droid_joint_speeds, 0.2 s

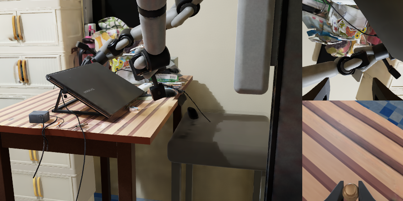R joints -37 23 -27 -45 23 8 -35, 645 -239 66, 64 46 -61, 59 -81 1, 13. L joints -61 40 -114 -99 -111 37 3, 320 -39 136, 37 -88 -28, 84 45 -30, 39. Camera 31 1043 307, 23 -94 -24, -97 -24 -1

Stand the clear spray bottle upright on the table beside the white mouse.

[-0.01, -0.07, 0.10, 0.10, -0.11, -0.04, -0.04, 1.00, 0.00, 0.00, 0.00, 0.00, 0.00, 0.00, 0.00, 0.56]
